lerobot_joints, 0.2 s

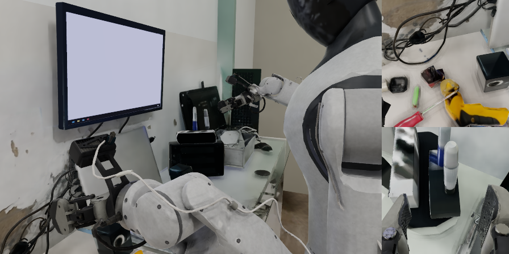R joints -108 -20 140 -95 -2 -34 52, 455 -491 281, 81 41 -42, 44 -90 0, 69. L joints 84 -84 -122 -127 50 -31 -63, 459 342 219, 93 -27 -26, -27 -96 1, 120. Camera 73 728 477, 39 -90 -21, -92 -40 0
{"right_j1.pos": -108.2, "right_j2.pos": -19.5, "right_j3.pos": 139.6, "right_j4.pos": -95.3, "right_j5.pos": -1.9, "right_j6.pos": -33.8, "right_j7.pos": 52.3, "right_grip.pos": 57, "left_j1.pos": 83.9, "left_j2.pos": -83.9, "left_j3.pos": -122.1, "left_j4.pos": -126.9, "left_j5.pos": 50.1, "left_j6.pos": -31.4, "left_j7.pos": -62.6, "left_grip.pos": 100}

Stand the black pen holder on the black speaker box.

{"done": true}
